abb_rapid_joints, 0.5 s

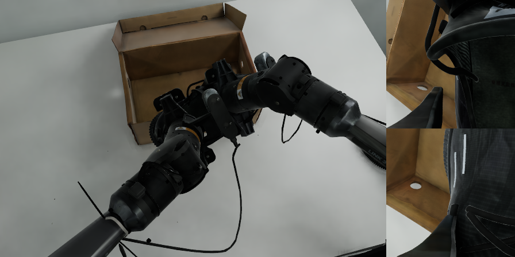R joints 35 94 -86 -1 53 109, 363 -56 214, 41 28 -87, -86 -20 -47, 81. L joints -57 92 -79 36 49 7, 335 13 214, 64 -17 -75, -76 -29 -58, 100. Camera 40 67 810, 42 -10 -90, -22 -98 0
T_ROB_R: MoveAbsJ [35.2,93.5,-86.3,-1.4,53.1,109.3], vmax, fine, tool0;
T_ROB_R: g_MoveTo 80.8;
T_ROB_L: MoveAbsJ [-57.3,92.3,-78.8,36.1,48.8,6.6], vmax, fine, tool0;
T_ROB_L: g_MoveTo 100.4;

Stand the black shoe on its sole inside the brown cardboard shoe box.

T_ROB_R: g_MoveTo 40.6;
T_ROB_L: MoveAbsJ [-56.7,92.1,-78.4,35.3,47.8,7.5], vmax, fine, tool0;
T_ROB_L: g_MoveTo 60.4;
